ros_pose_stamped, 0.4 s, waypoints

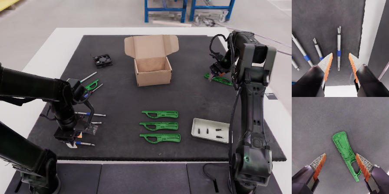R 554 -369 34, 23 18 -96, 53 -85 -3, 78. L 176 250 35, 0 0 -100, -99 14 0, 41. Camera -220 -7 623, 73 0 -69, 0 -100 -1
right_pose: {position: {x: 0.5537, y: -0.3694, z: 0.0338}, orientation: {x: -0.951, y: -0.271, z: -0.136, w: 0.055}}
right_gripper: {position: 0.0775}
left_pose: {position: {x: 0.1764, y: 0.2499, z: 0.0345}, orientation: {x: 0.655, y: -0.756, z: -0.001, w: 0.002}}
left_gripper: {position: 0.0409}

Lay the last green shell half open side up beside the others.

right_pose: {position: {x: 0.5652, y: -0.3799, z: 0.0212}, orientation: {x: -0.955, y: -0.248, z: -0.155, w: 0.047}}
right_gripper: {position: 0.0783}
left_pose: {position: {x: 0.1765, y: 0.2499, z: 0.0346}, orientation: {x: 0.654, y: -0.757, z: -0.001, w: 0.002}}
left_gripper: {position: 0.0402}
